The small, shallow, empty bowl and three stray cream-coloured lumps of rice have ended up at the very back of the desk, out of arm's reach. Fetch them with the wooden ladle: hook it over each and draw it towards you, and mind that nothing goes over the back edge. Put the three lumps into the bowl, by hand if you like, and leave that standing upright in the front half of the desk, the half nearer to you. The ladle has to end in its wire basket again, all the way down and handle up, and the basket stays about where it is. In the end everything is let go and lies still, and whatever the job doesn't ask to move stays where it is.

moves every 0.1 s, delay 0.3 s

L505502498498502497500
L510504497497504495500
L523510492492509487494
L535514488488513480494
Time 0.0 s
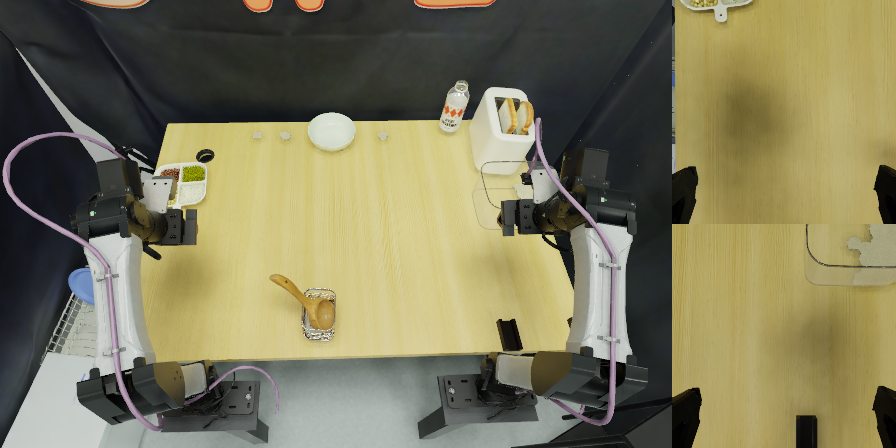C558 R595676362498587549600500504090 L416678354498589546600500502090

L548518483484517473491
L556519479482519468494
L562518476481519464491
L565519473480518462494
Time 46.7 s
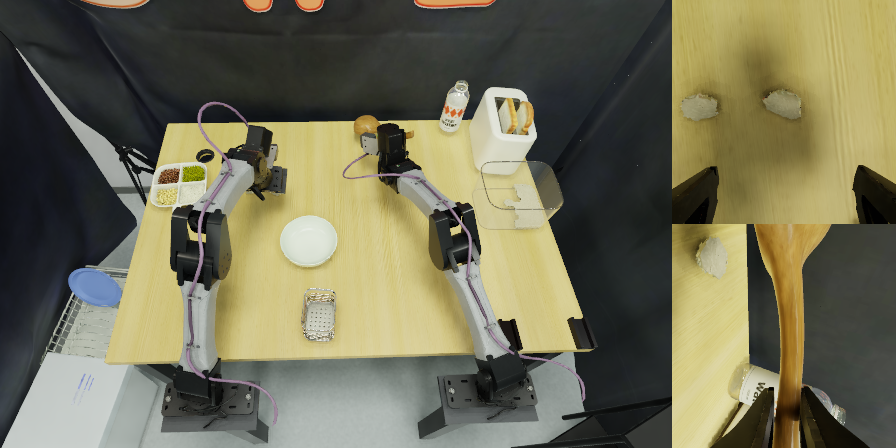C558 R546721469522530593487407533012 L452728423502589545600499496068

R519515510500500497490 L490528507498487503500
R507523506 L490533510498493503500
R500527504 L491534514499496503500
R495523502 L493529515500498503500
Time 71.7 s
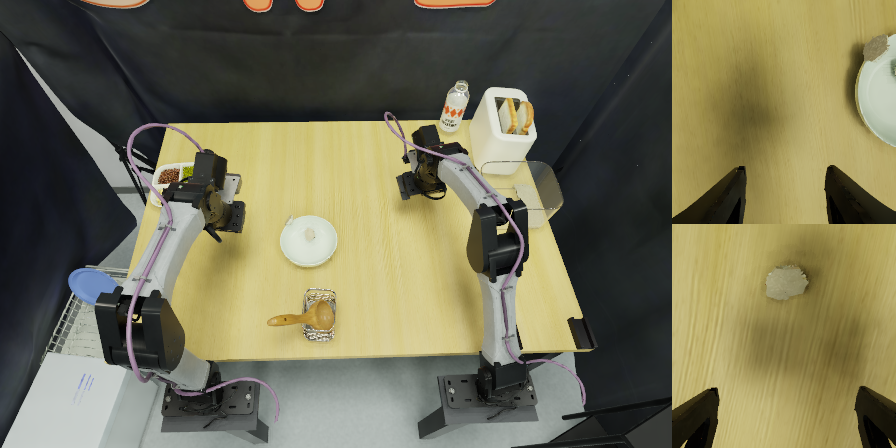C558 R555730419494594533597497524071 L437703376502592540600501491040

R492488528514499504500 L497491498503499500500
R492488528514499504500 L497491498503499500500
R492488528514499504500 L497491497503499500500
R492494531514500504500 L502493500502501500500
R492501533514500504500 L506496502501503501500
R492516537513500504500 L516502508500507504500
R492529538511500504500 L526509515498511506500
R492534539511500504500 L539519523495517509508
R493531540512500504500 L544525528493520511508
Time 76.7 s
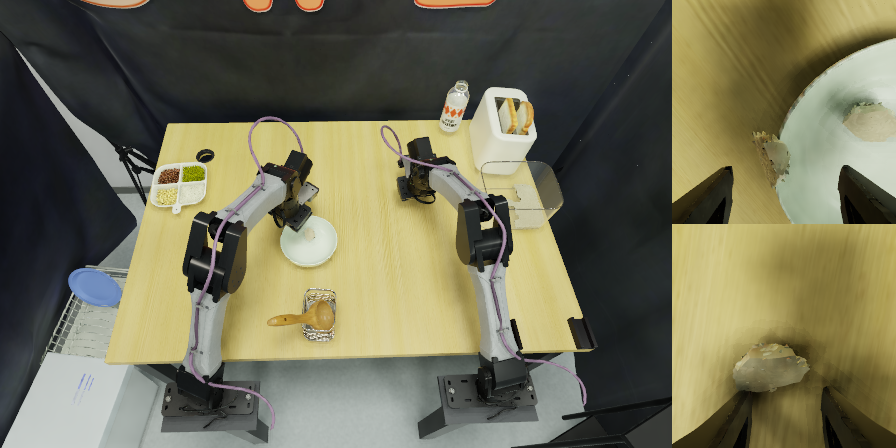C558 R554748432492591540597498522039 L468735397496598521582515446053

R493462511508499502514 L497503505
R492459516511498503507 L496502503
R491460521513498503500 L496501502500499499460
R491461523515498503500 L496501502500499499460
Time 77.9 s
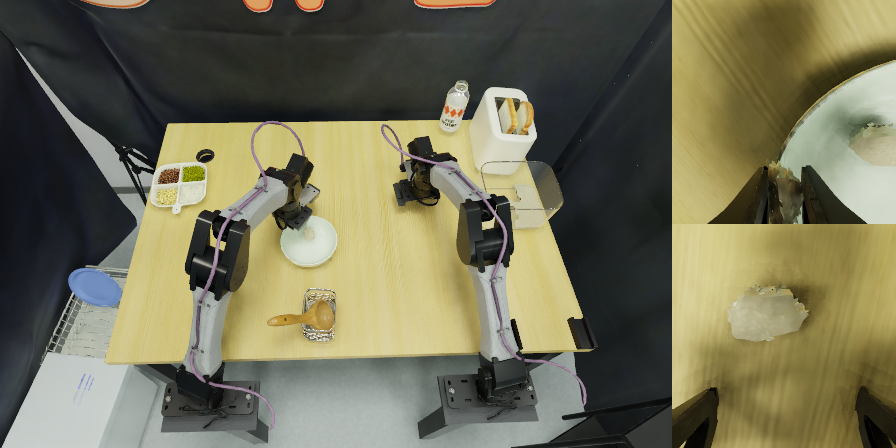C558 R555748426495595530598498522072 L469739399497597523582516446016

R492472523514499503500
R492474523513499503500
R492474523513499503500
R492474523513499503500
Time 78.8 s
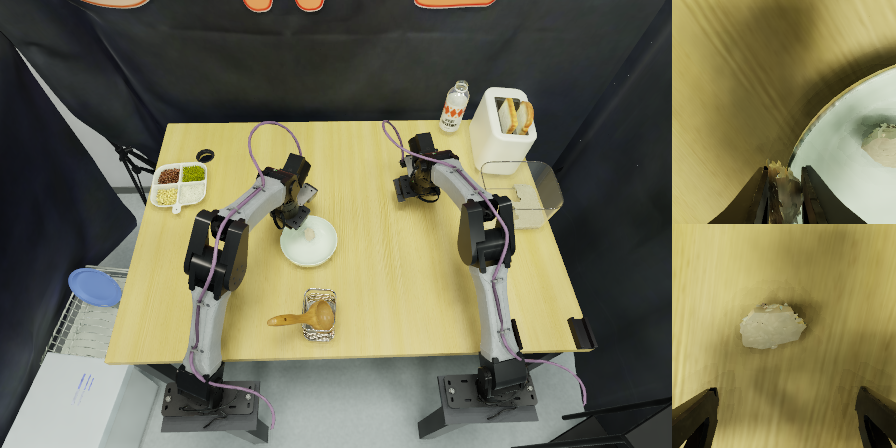C558 R555744428494594534598499522072 L467739399496597523583516447016

R494480518511499502500
R495481517510499502500
R495481517510499502500
R495481517510499502500
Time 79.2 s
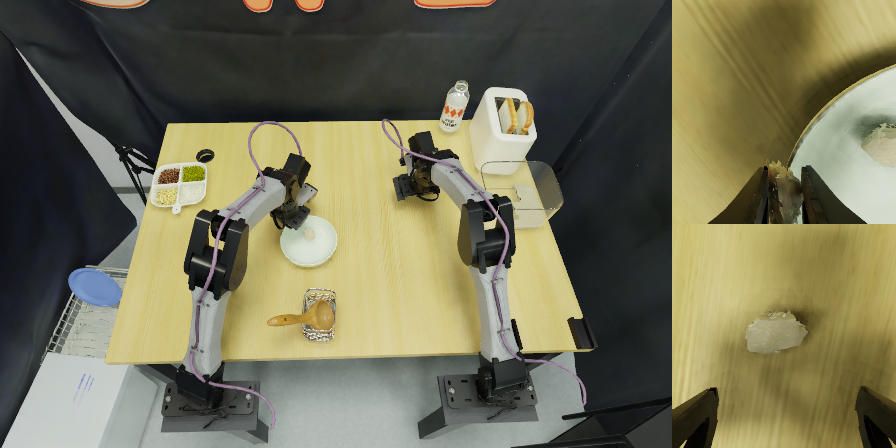C558 R554743428493593535597499522072 L467739399496597523583516446016

R495481517510499502500
R495481517510499502500
R495481517510499502500
R495482515509499502500
R496486513508499501500
R497492508505499501500
R497497505503499500500
R498500503
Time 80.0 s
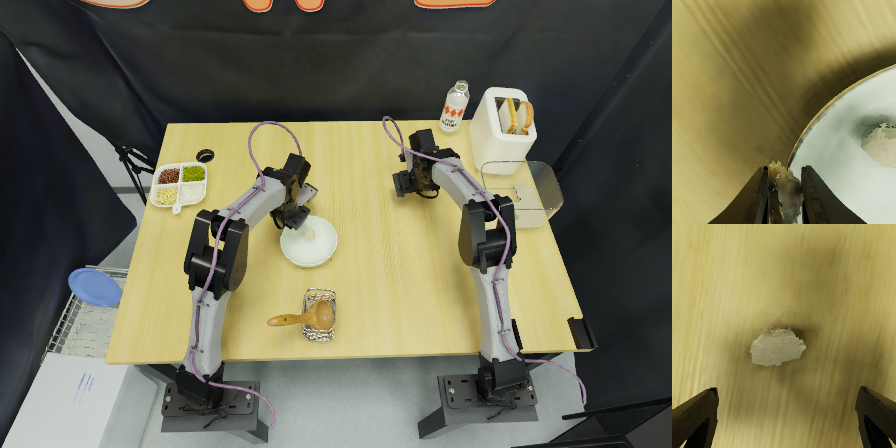C558 R554740431492591540597499522072 L467739399497597523583516446016

R498500503
R499500503
R499500503
R497505504 L500497499
R495510505 L502494498
R494518508 L504490494
R493527510501499500500 L507485490499500499490
R495534512 L511487479498500497490
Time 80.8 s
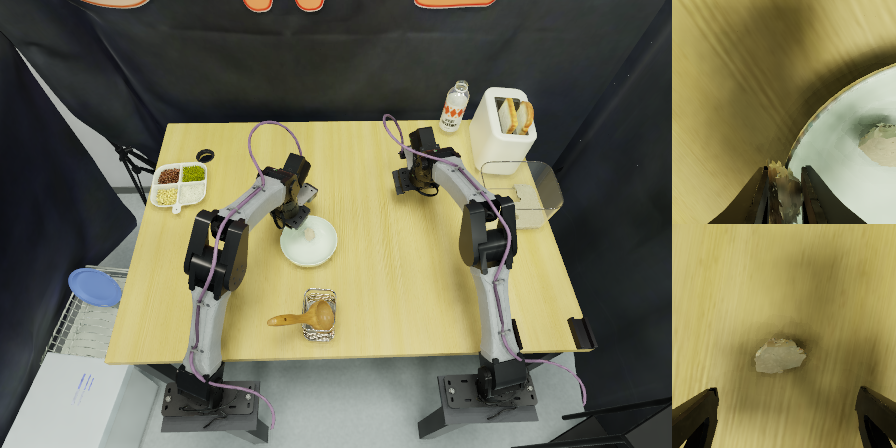C558 R553738432491590542597499523072 L467739399497597523583515446016

R496542512 L516487471497500494490
R498547508497499499500 L518490461496499492490
R499547503496499499500 L519491457496499490490
R499538501497499499500 L517494466498498490490
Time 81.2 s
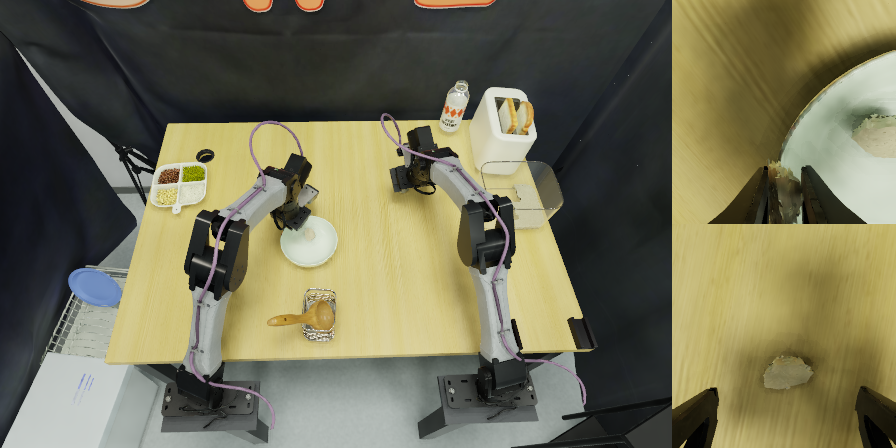C558 R551738435490588546597499523072 L468739396497598520583514445016

R499531501 L515497476500498491490
R500529500 L512502489502498493490
R500530498496500499500 L508506495503498495490
R500531497496500499500 L507504499504498496490
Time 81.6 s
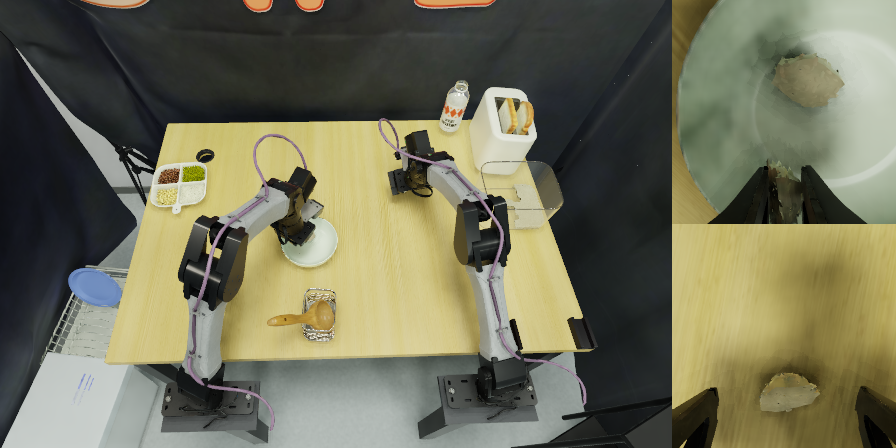C558 R551743437490588546597499524072 L473740384503599513583505444016

R500531497495500499500 L506503500504498496490
R500531497495500499460 L505499499503498497490
R500531497495500499460 L504497498502499497490
R501532496495500499460 L504496498502499498524
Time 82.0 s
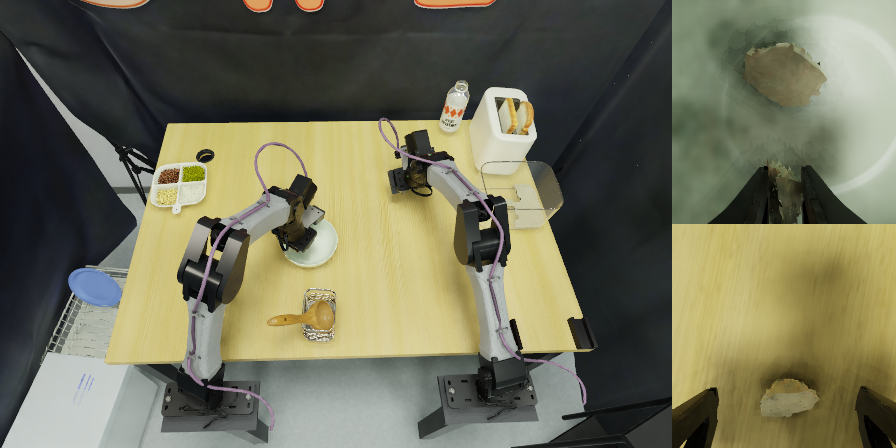C558 R550743437490588547597499524072 L474744382506599513583502444016

R501532496495500499468 L503496497501499498524
R500528496496500499478 L503496496501499498519
R500523497497500499500 L503496496
R500521497497500499500 L502496496
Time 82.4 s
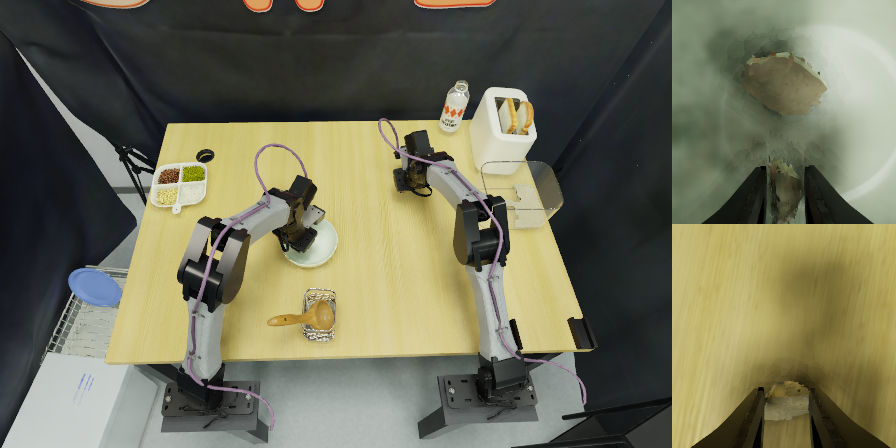C558 R550744437490588546597499524013 L475744383507599514583502445028

R501521497497500499500 L502496496
R501521497497500499500 L502496496
R501521497497500499500 L502496496
R501521497497500499500 L502496496
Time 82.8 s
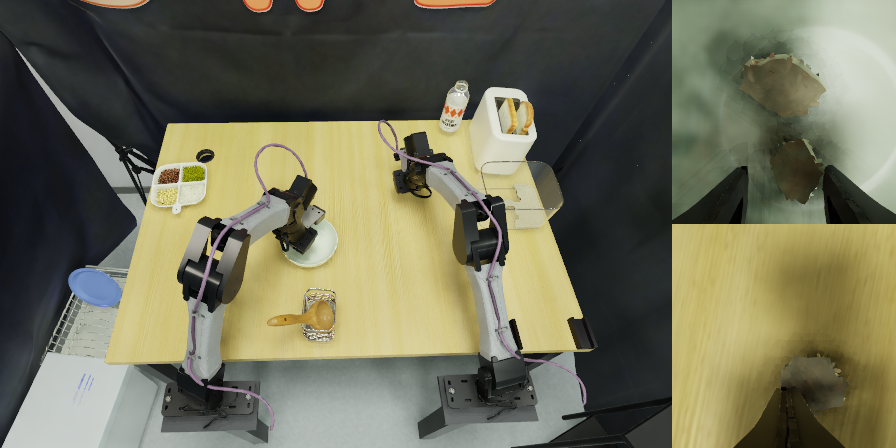C558 R550745437490588546597499524000 L475744383507599514583502445038

R501521497497500499500 L502488497
R501520496497500499500 L503479499
R501515496 L502460500
R500509497 L501445501
R500508497 L492433501504496499500
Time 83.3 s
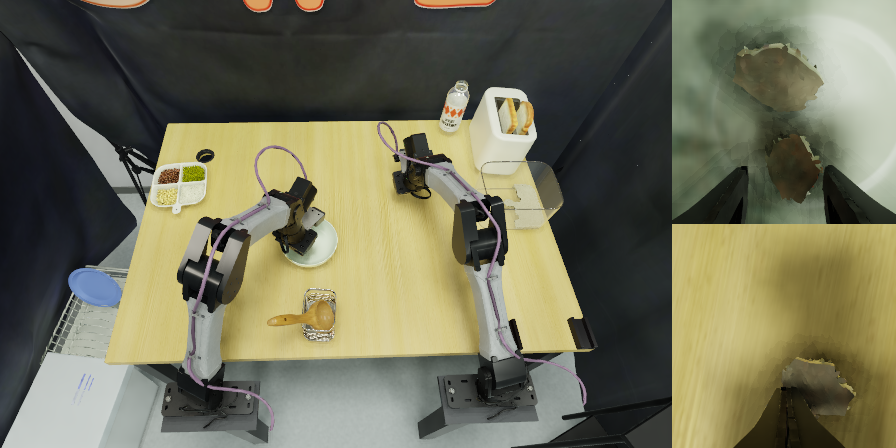C558 R550747437490589545597499524000 L475745382507599514584501445038

R501508497 L482430497505493498500
R501508497 L460439490505486498500
R501508496 L444447489507480498500
R501508496 L430456489509475497500
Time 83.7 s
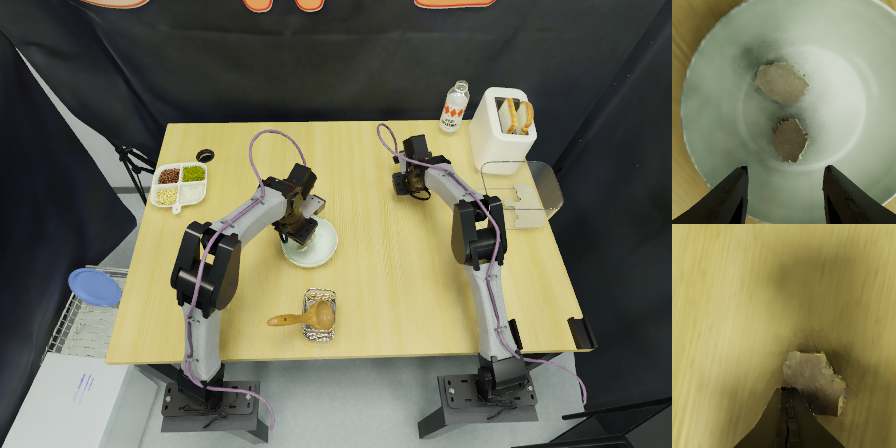C558 R550748437490589545597499524000 L476730383509598518584502446038

R501508496 L426462487509474497500
R501508496 L431466490510475497500
R501508496 L437468493511476497500
R501508496 L452476495508481499500
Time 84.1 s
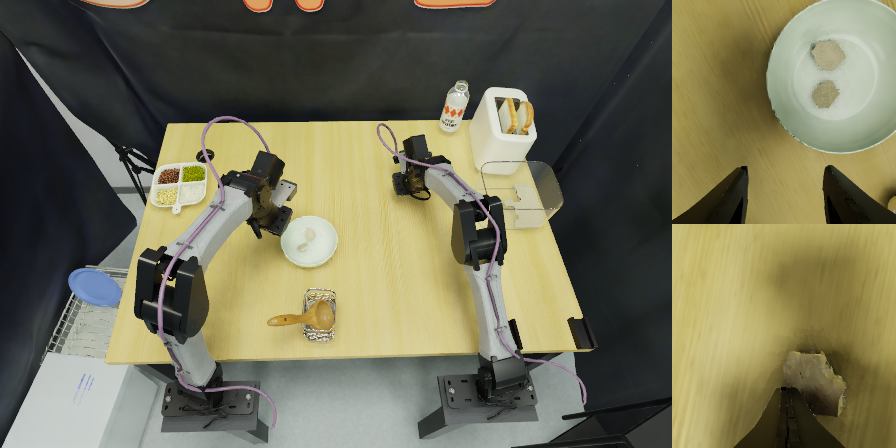C558 R550748437490589545597499524000 L460712379510595528593501463038

R501508495 L465483498506486499500
R501508495 L480492501504492500500
R501508495 L490498501502496501500
R501508495 L495499501
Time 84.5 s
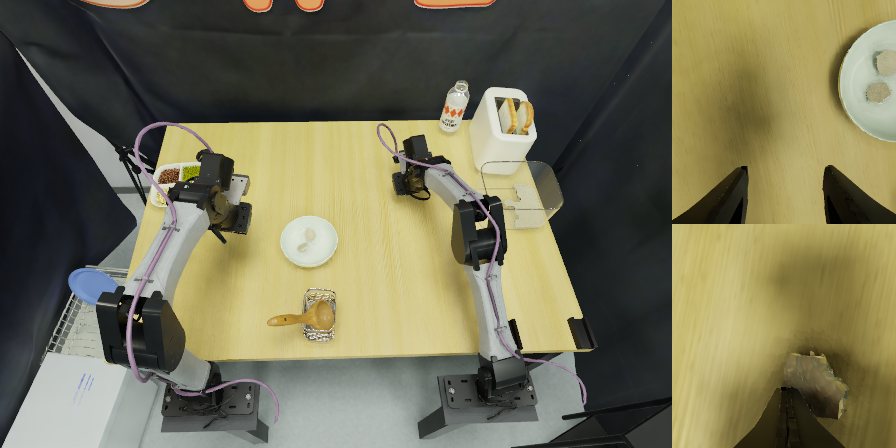C558 R550748438490588545597499524000 L441702375505592540599500487038

R501508495 L495498503
R501508495 L495498503
R501508495 L495498503
R501508495 L495498503
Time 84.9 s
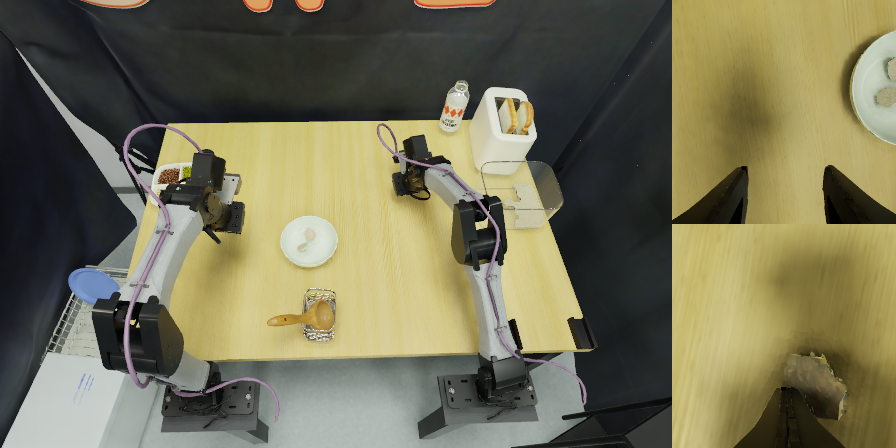C558 R550748438490588546597499524000 L438701374504591541600500490038

R501508495 L495498503
R501508495 L495498503
R501508495 L497497502
R501508495 L498497502
R501508495 L498498501
R501508495 L498498501
R501508495 L498499501
R501508495 L498499501
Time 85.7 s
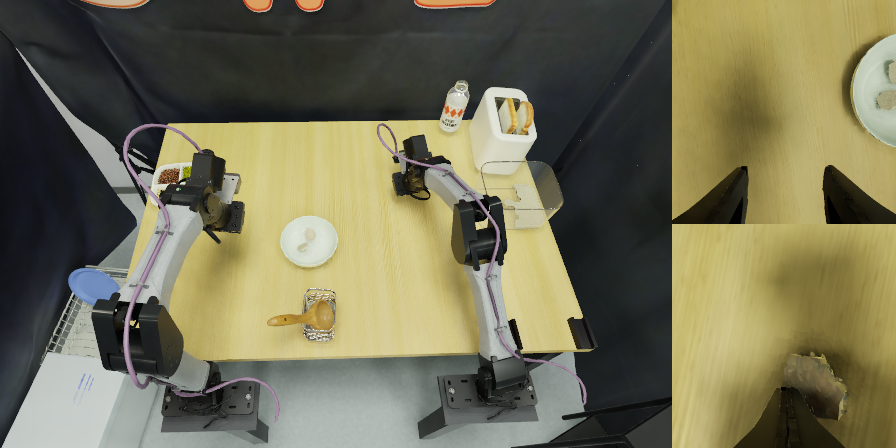C558 R550748438490588546597499524000 L438701375503591542600501491038

R501508495 L498499501
R501508495
R501508495
R501508495
R501508495
R501508495
R501508495
R501507495
R500502495
R500496495
R500485495498498500514
R501474495498495500507
R504471496500487500515
R507467500504479502509
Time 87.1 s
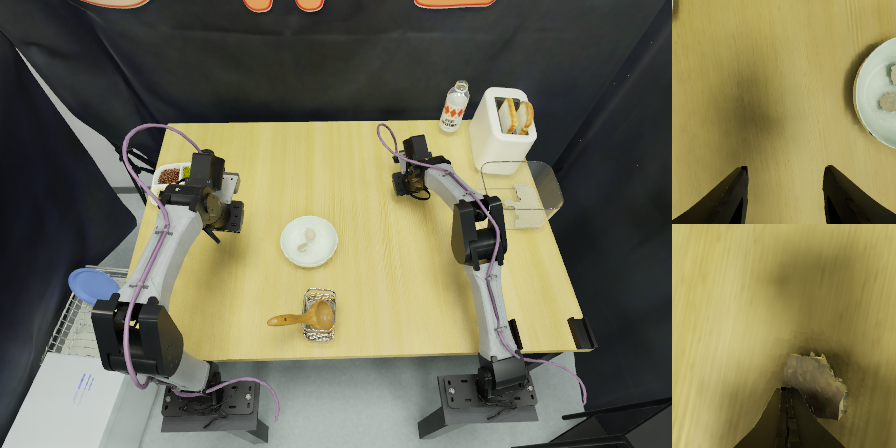C558 R550748438490589545597499524002 L437701375503591542600501491038

R509464504507472503524
R514461505509468504517
R514458505511466505525
R511456505512464505517
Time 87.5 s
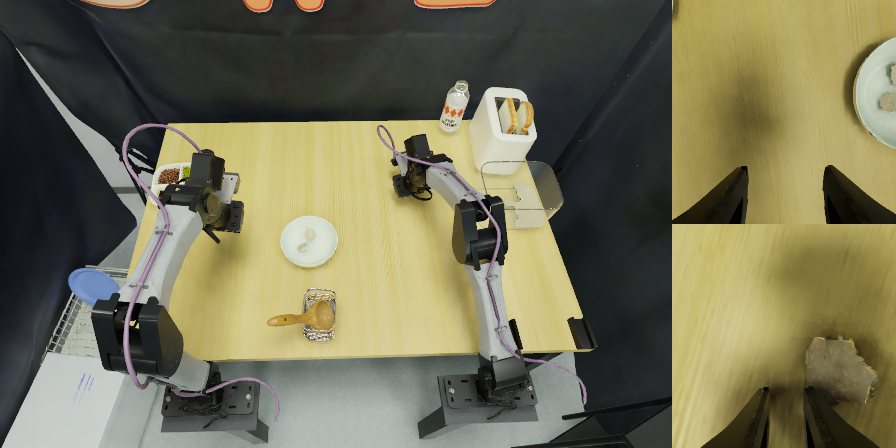C558 R550748435485590540593499536022 L437701375503591542600501491038

R504455506513468505516
R499456507512473505508
R496467504509482504505
R496475502506488503500
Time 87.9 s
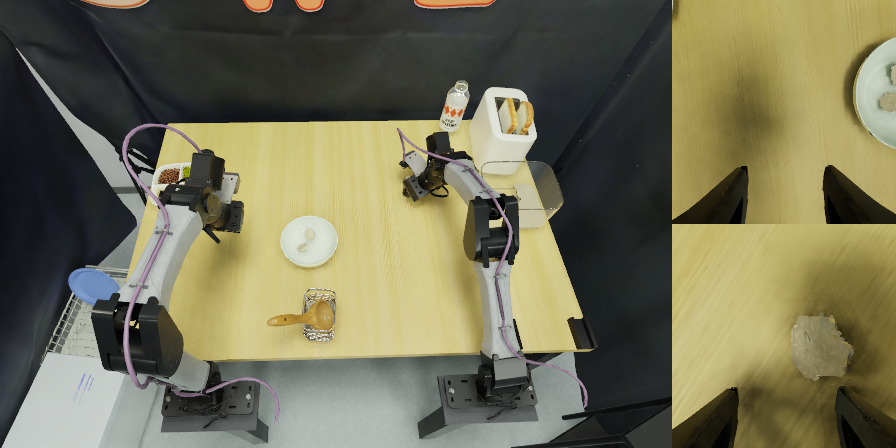C558 R557746435471589536579501562052 L437701375503591542600501491038

R497482500504493503500
R498483502503496503500
R498482503503498503500
R498483503503499503500
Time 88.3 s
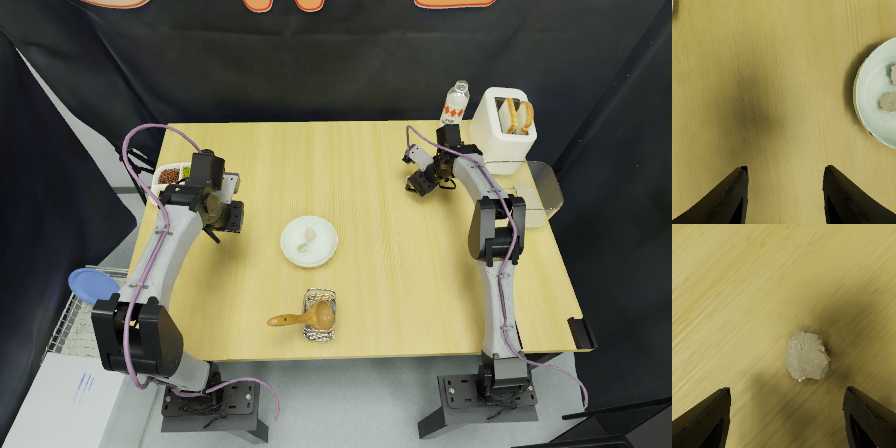C558 R557741436463586536567499574058 L437701375503591542600501491038

R499482504503499503500
R499482504503499503500
R499482505503499503500
R499482505504499503500
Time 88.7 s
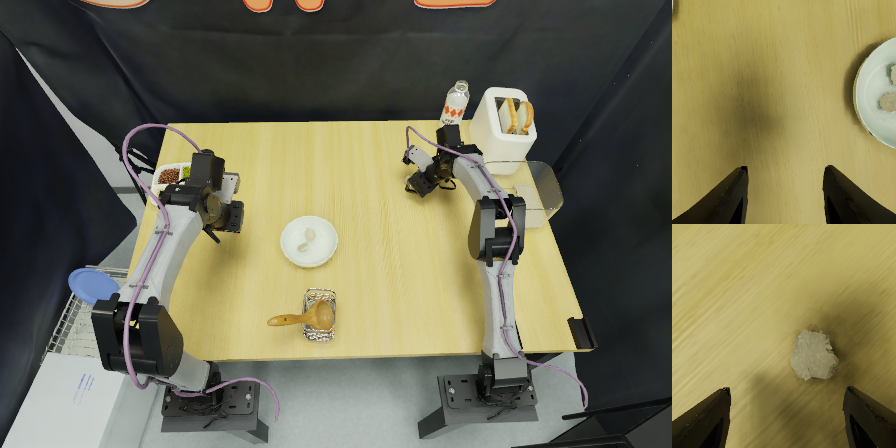C558 R557741435462586534566499575058 L437701375503591542600501491038

R499482505504499503500
R499483505504499503500
R499483505504499503500
R499483505504499503500
R499483505504499503500
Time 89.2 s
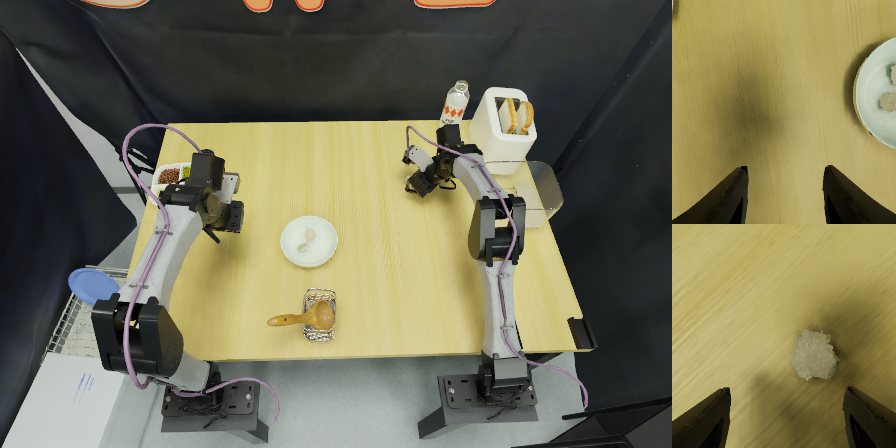C558 R557741435462586534566499575058 L437701375503591542600501491038

R499483505504499503500
R499484505504499502500
R500484505504500501500
R501485505504500501500
R501485505503500500500
R501485505503500500500
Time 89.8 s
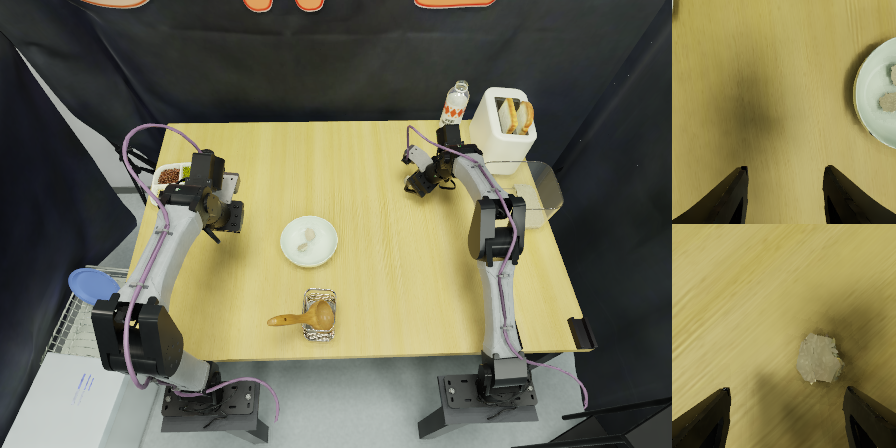C558 R556740435460585534565501576058 L437701375503591542600501491038

R502486505503500500500
R502490502
R502493501
R502493501
R504495502502501501500
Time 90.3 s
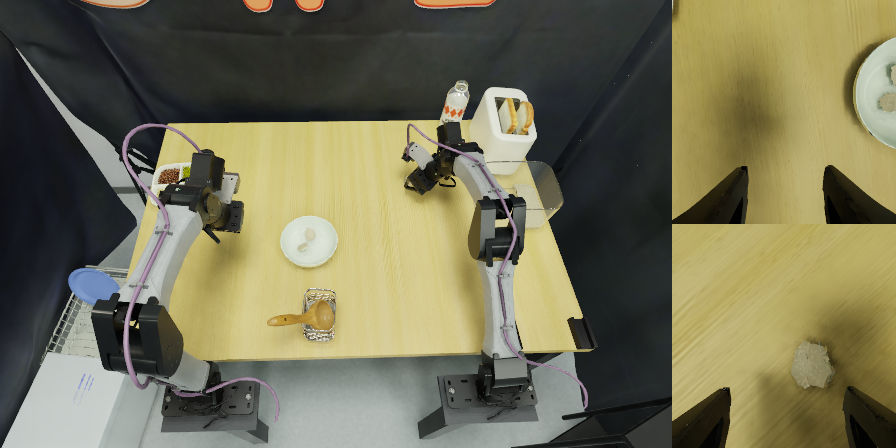C558 R556738436459584536565499576058 L437701375503591542600501491038

R506498503502501502500
R507503506504501503500
R508508509504501504500
R503511511504500503500
R497513514504500502500
R492520512
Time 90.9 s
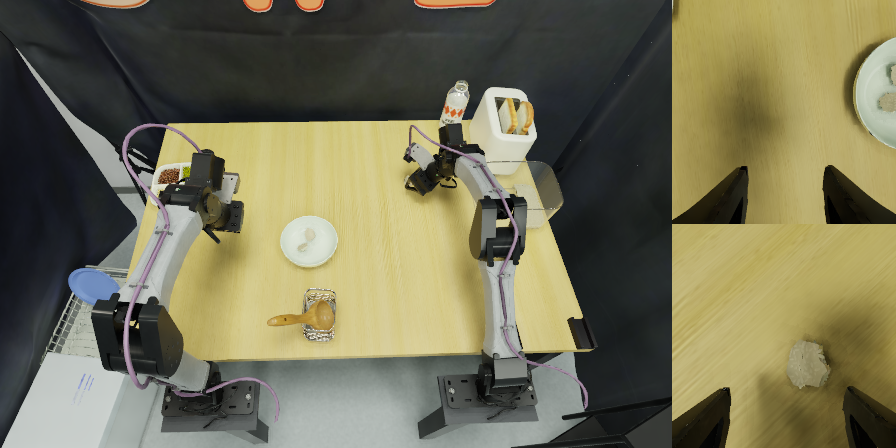C558 R557740437458583536565500576058 L437701375503591542600501491038

R490522512
R491518511
R490513511
R492508508
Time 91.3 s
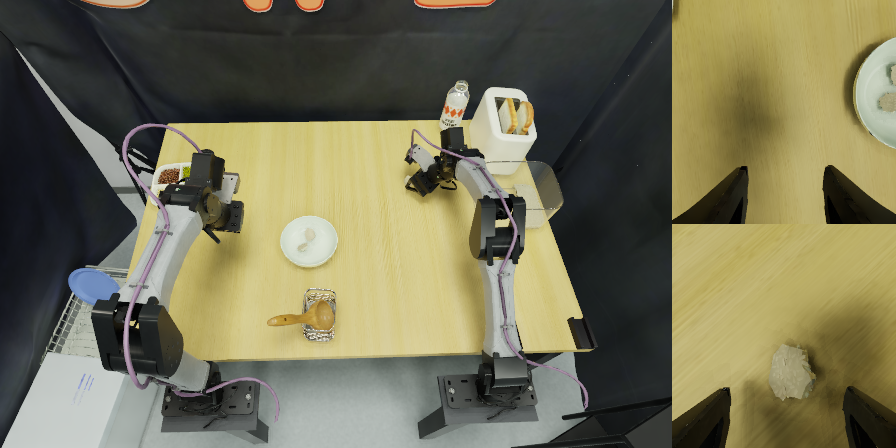C558 R558745440457581539565499576058 L437701375503591542600501491038

R496506506
R497506503
R498506502
R498506501499502500495
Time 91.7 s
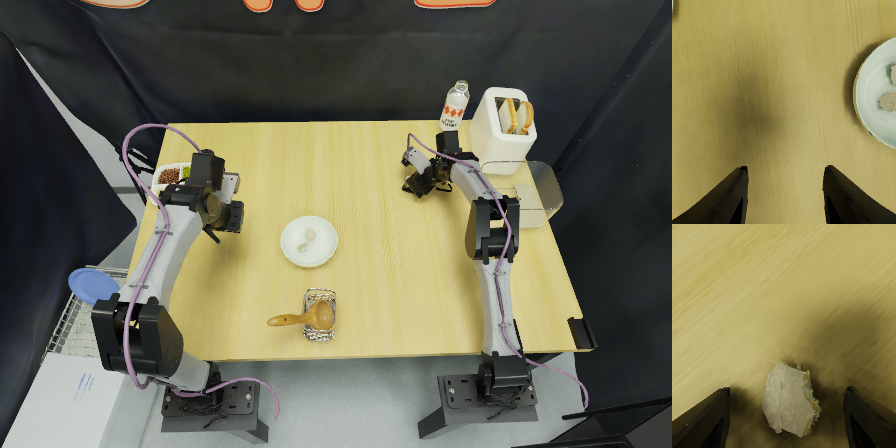C558 R556748442456581539565498576058 L437701375503591542600501491038

R498506501499502500495
R498506501499501500494
R498507501499501500494
R498506501499501500494
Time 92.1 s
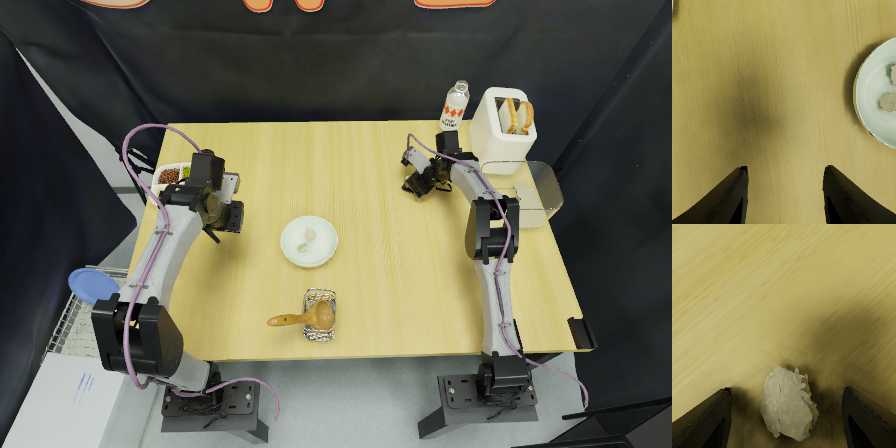C558 R556748442456580540564497576056 L437701375503591542600501491038

R498506501499502500494
R498506501499502500494
R498506501499502500494
R498507500498502500494
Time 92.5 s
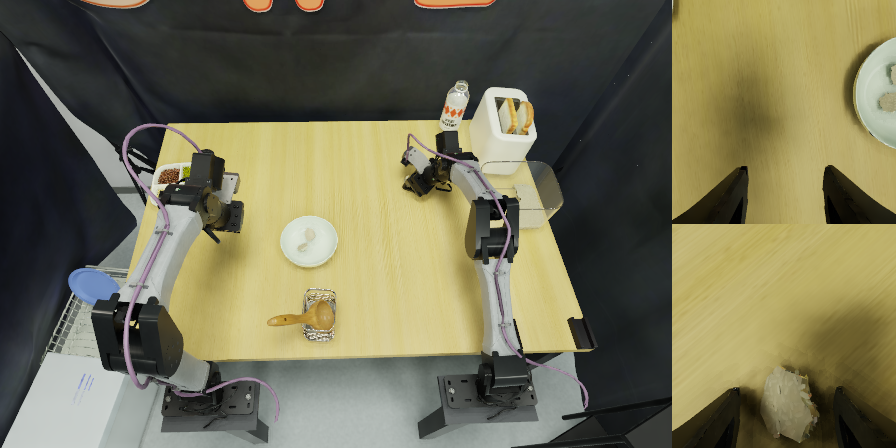C558 R556748442456580540564498576047 L437701375503591542600501491038

R498507500498502500494
R498506500498501500494
R499506500499501500494
R499506500499501499494
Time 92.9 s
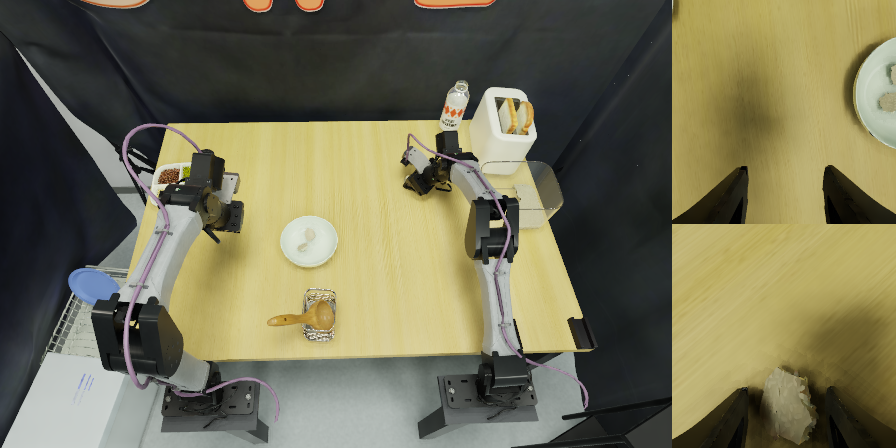C558 R556748442456580540565498576039 L437701375503591542600501491038

R500506499498501499494
R500506499498501499494
R500506499498501499494
R500506499498501499494
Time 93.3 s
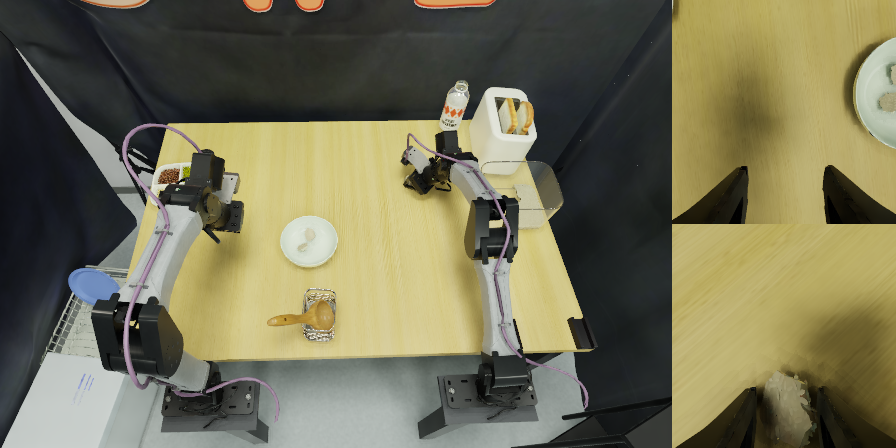C558 R555748443455580540565498576030 L437701375503591542600501491038

R500506499498501499494
R500506498498501499494
R500506498498501499494
R501506498498501499495
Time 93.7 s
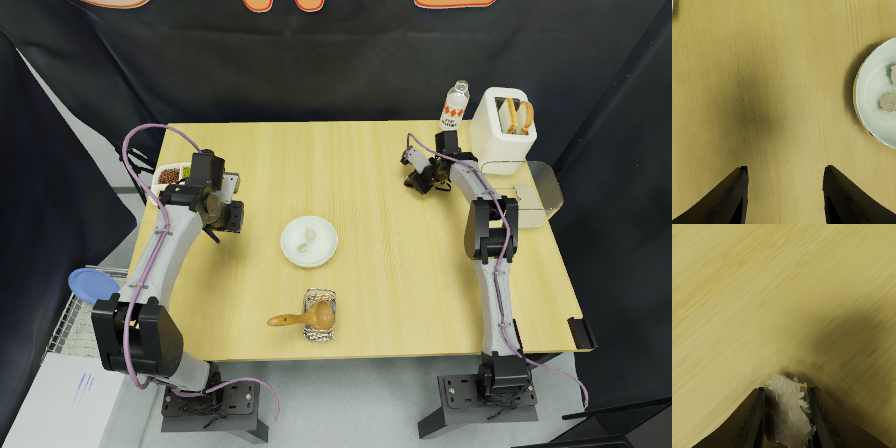C558 R555748443455580540565498576022 L437701375503591542600501491038

R501506498498501499495
R500506498498501499507
R500506498
R500506498
R500506498
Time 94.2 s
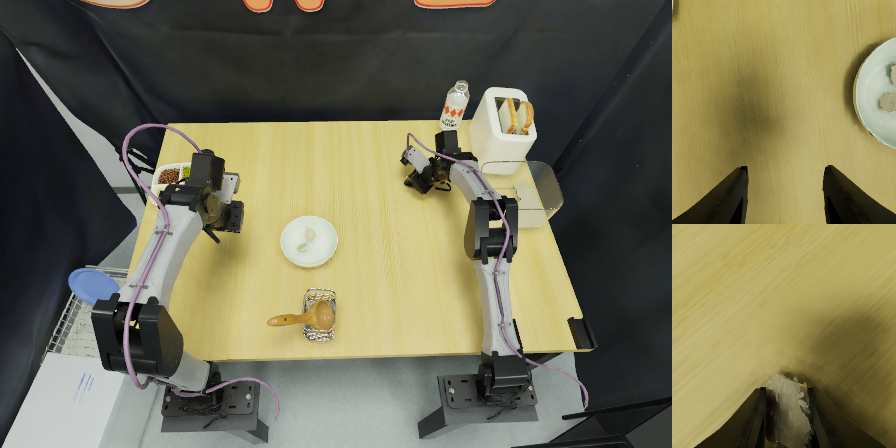C558 R555748443455580540565498576021 L437701375503591542600501491038

R501506498
R501506498
R500506498
R500506498
R500506498
R500506498
R500506498
R501506498
R501506498
R501506497
R501506497
R501506497
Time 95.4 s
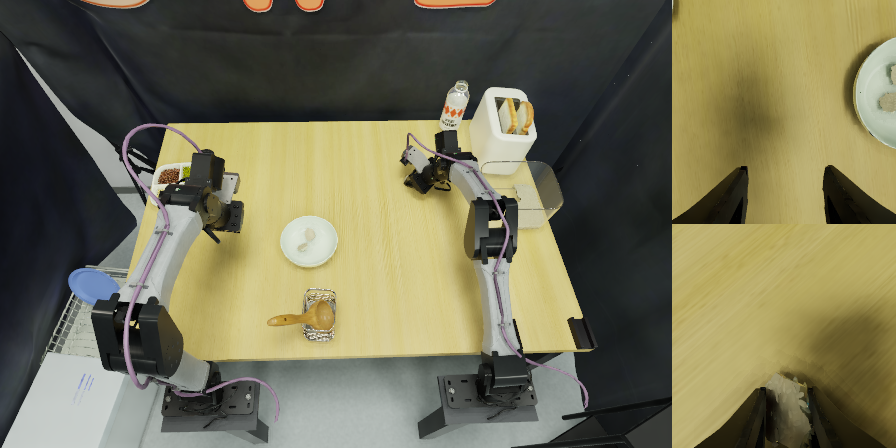C558 R555748443455580540565498576021 L437701375503591542600501491038

R501506497
R501506497
R501506497
R501506497
R501506497
R501506497
R501506497
R501506497
R501506497
R501499497
R501492496
R501474494
R501455492
R496439488
R491423487502500500500
R474421479504500500500
R460419474505500499500
R446431465505500499500
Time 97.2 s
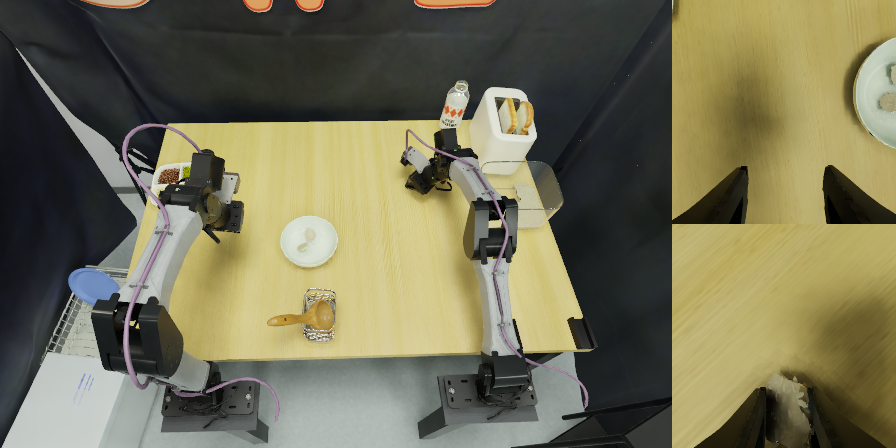C558 R555747439458584534566502575021 L437701375503591542600501491038

R440445462504501499500
R441458460503503498500
R443461464504504498500
R444459466505505499500
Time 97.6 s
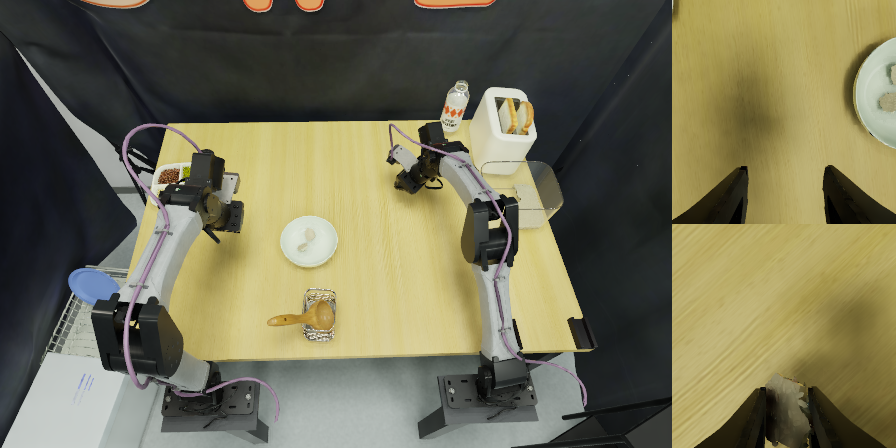C558 R542734427461587530564502577021 L437701375503591542600501491038

R444456467505505500500
R444455466505506500500
R444456465504506500500
R445459461502506500500
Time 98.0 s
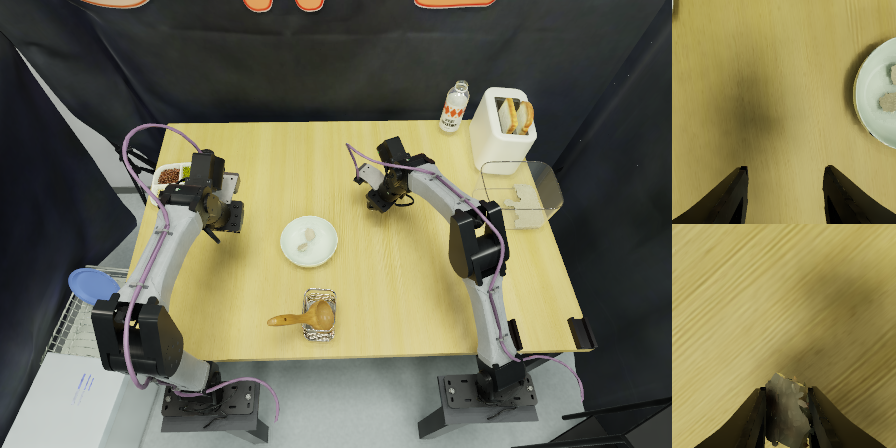C558 R522734409468592524563502578021 L437701375503591542600501491038

R445458461502506500500
R448461467502506501500
R453471470501506501500
R469496480500506501500
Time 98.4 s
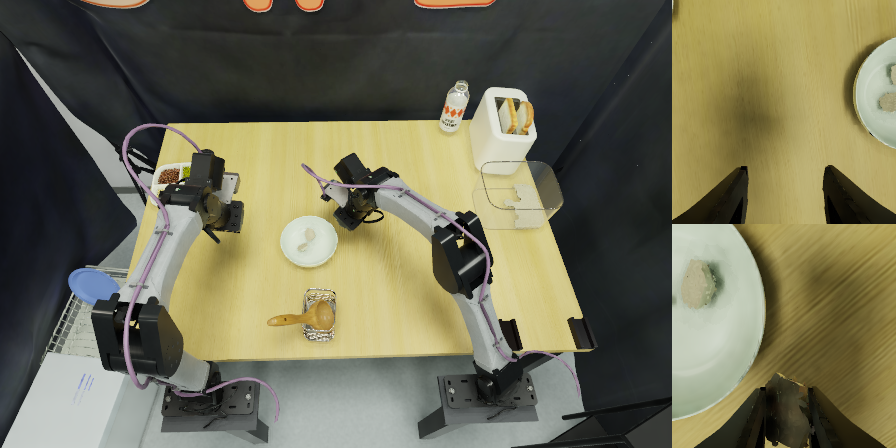C558 R502731393473594522563500578021 L437701375503591542600501491038

R484518488498506499500
R495530497499505500500
R499532507501505502500
R497525510503503504500
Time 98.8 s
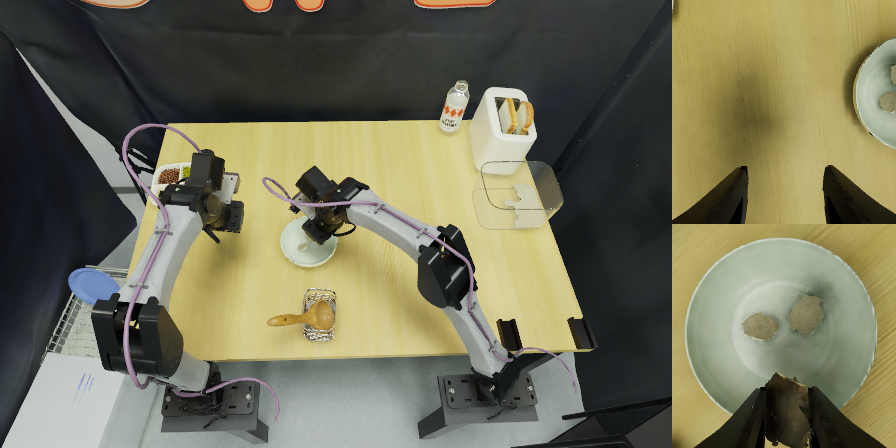C558 R486727381474594522563499577021 L437701375503591542600501491038

R493516513505502506500
R491505515506501507500
R491498514506501507500
R492492513505501506500
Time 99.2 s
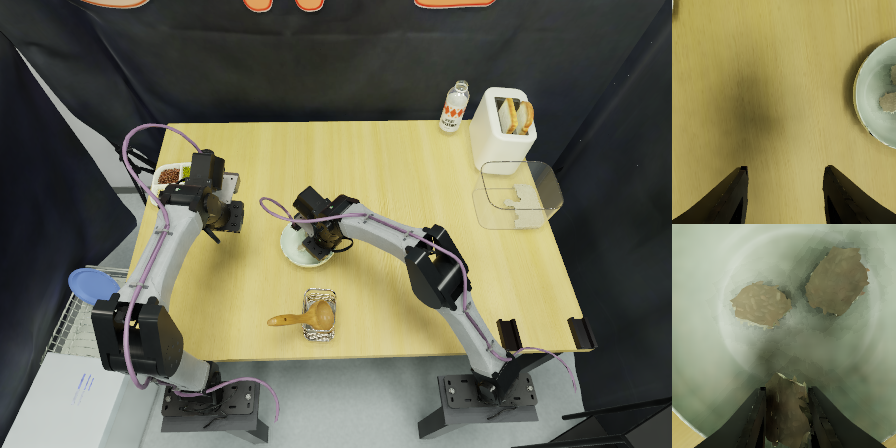C558 R488741378480596519566499575021 L437701375503591542600501491038

R494489511504501505500
R495489510504501505518
R496489510503501505518
R496489509503501505511
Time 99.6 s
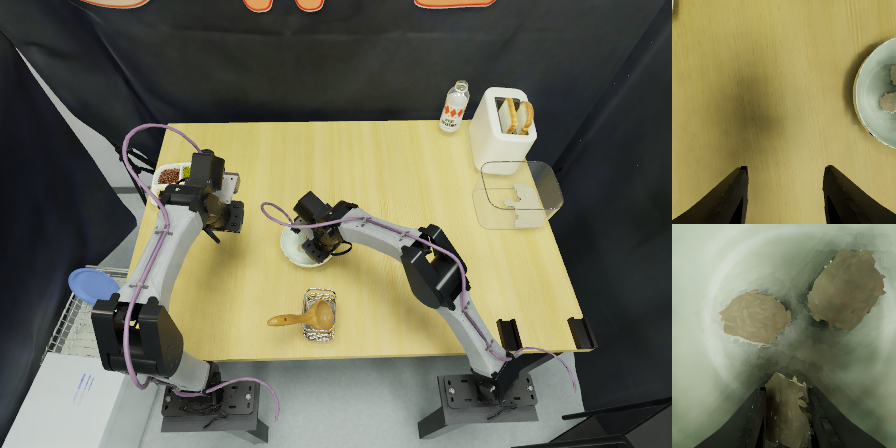C558 R487745379478595521566499575021 L437701375503591542600501491038

R496488508503501504500
R497488508503501504500
R497488508503501504500
R497488508502501504500
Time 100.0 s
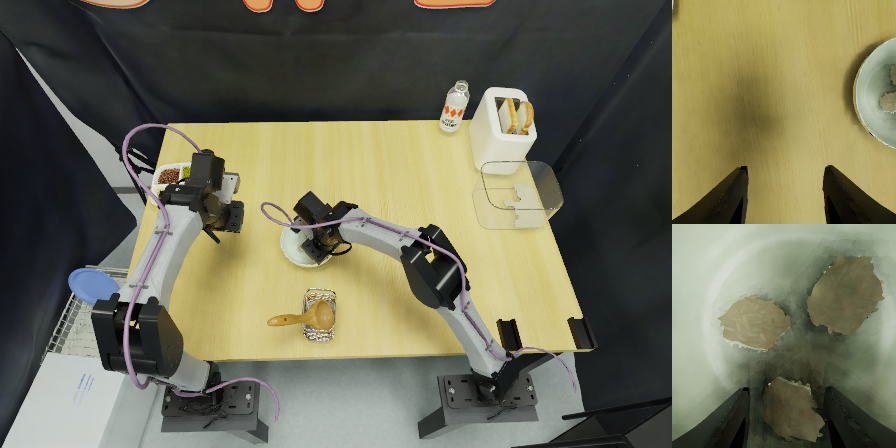C558 R486745379478595522566498575038 L437701375503591542600501491038

R497488508502501504500
R497482508502501504500
R497476508502501504500
R497458508503500504500
R496441509503500505500
R503429507503502505500
R513423504503503505500
R535428499503506504500
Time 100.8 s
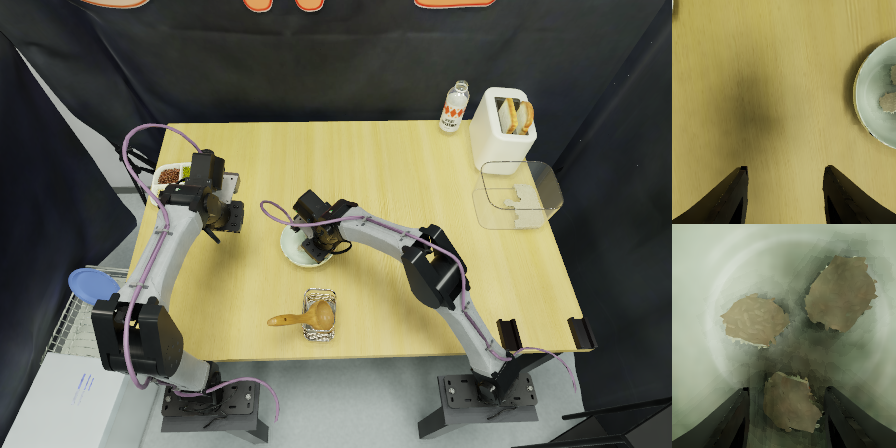C558 R486742379478595521566498575038 L437701375503591542600501491038

R551426498504508505500
R564427498506511507500
R568433498507512507500
R564442498508512507500
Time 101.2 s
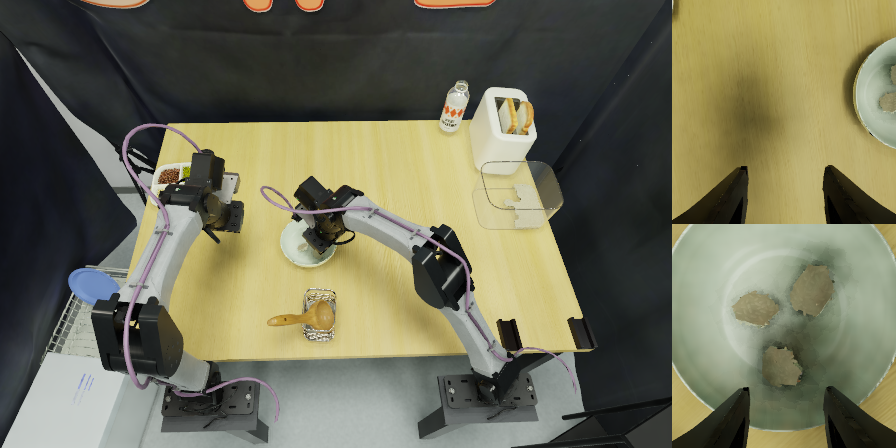C558 R491730379480596521568498573038 L437701375503591542600501491038

R558449499508511507500
R541457500508508507500
R529462502508505507500
R513469503507502506500
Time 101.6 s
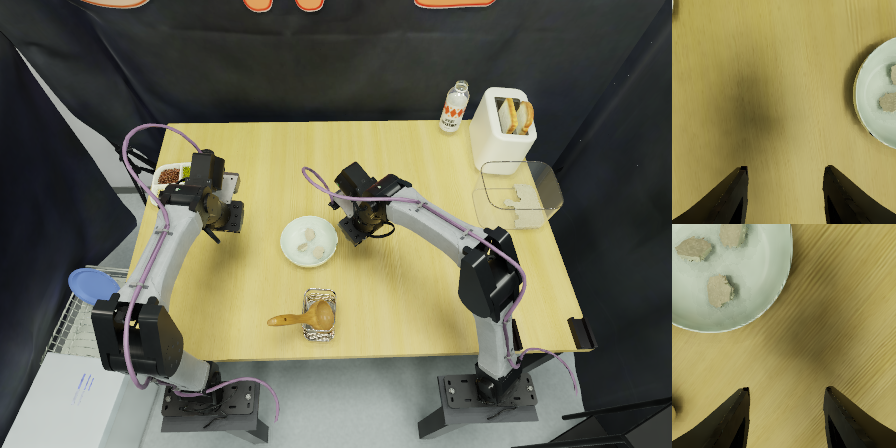C558 R513717377482595524577498564038 L437701375503591542600501491038

R506473504507501506500
R501475504507500506500
R500475503507500506500
R499473504507500506500
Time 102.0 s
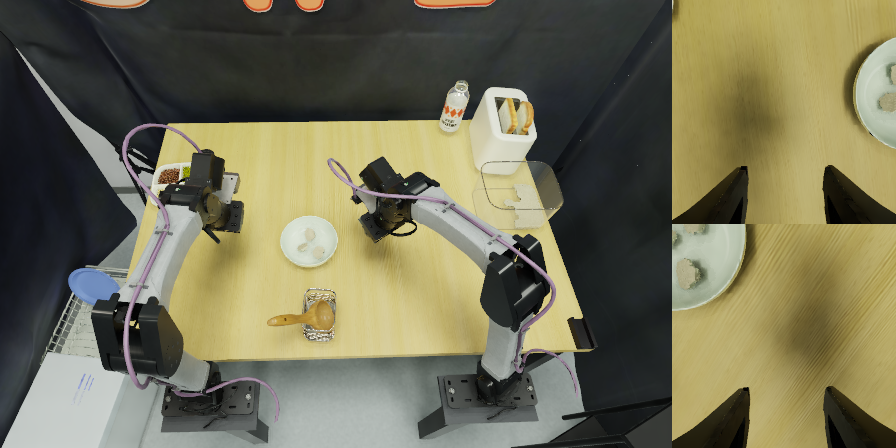C558 R523713377483595527581498559038 L437701375503591542600501491038

R499472504507500506500
R499472505507500506500
R499472505507500506500
R499472505507499506500
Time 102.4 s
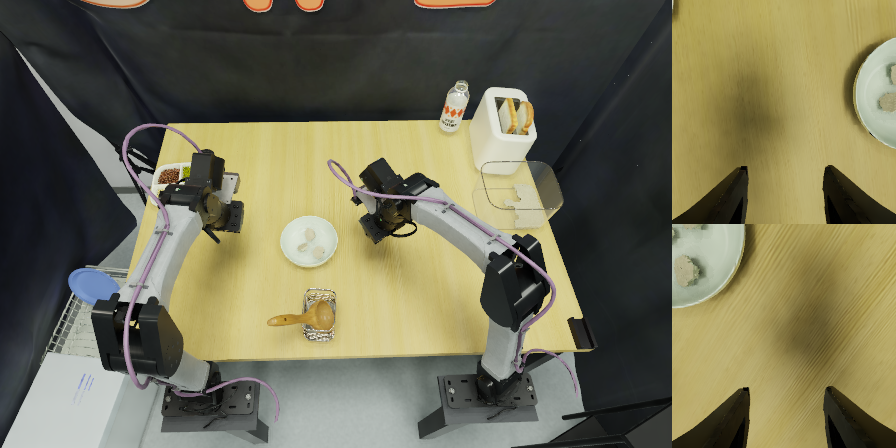C558 R523714377483595526581498559038 L437701375503591542600501491038

R499472505507499506500
R499472505507500506500
R499472504507500506500
R499472505507500506500
R499472504507499506500
R499472505507499506500
R499472504507500506500
R499472504507500506500
R499472505507500506500
R499472505507500506500
R499472505507499506500
R499472504507499506500
R499472504507500506500
R499472505507500506500
R499472505507500506500
R499472505507500506500
R499472504507499506500
R499472504507499506500
R499473504507500506500
R499477505506500505500
R499479505506500505500
R499479505506500505500
R499479505506500505500
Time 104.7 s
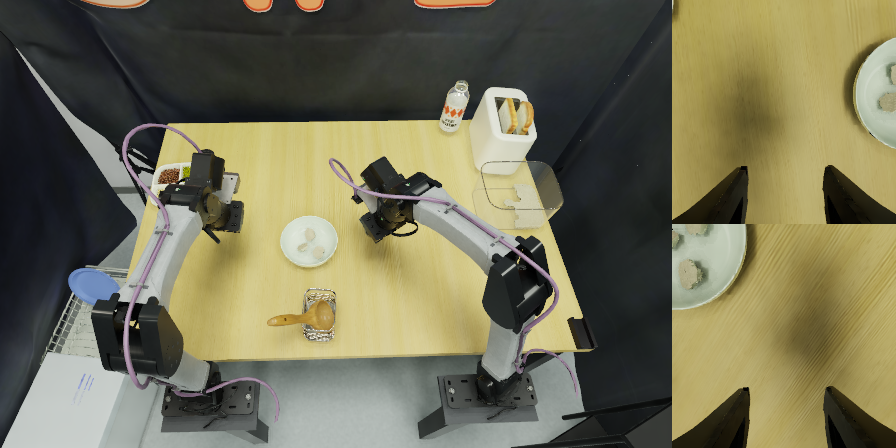C558 R523712377482595527581498559038 L437701375503591542600501491038

R499480504505500505500
R499479504505500505500
R500482504505500504500
